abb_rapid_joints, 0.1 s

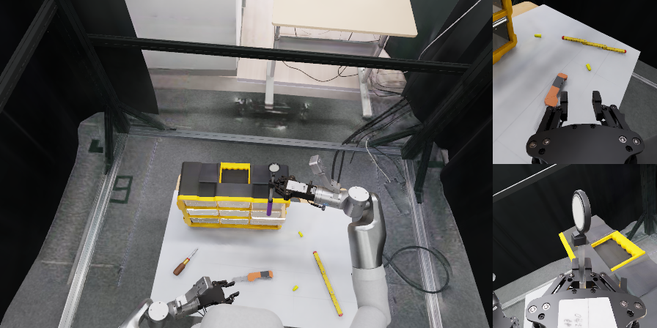R joints 42 29 -20 -86 45 48 57, 503 -42 432, 20 97 -11, 92 -22 -33, 6. L joints 49 40 7 -130 -20 6 -33, 213 52 172, 44 -84 -31, -83 -51 21, 31. Camera 56 15 1346, 48 3 -87, 10 -99 2
T_ROB_R: MoveAbsJ [42.1,29.0,-19.6,-86.2,45.1,47.6,56.7], vmax, fine, tool0;
T_ROB_R: g_MoveTo 6.0;
T_ROB_L: MoveAbsJ [48.7,39.6,6.6,-129.8,-20.3,6.0,-33.1], vmax, fine, tool0;
T_ROB_L: g_MoveTo 30.9;

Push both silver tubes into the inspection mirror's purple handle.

T_ROB_R: MoveAbsJ [45.5,28.5,-18.8,-86.5,46.0,50.7,55.9], vmax, fine, tool0;
T_ROB_R: g_MoveTo 0.0;
T_ROB_L: g_MoveTo 29.8;
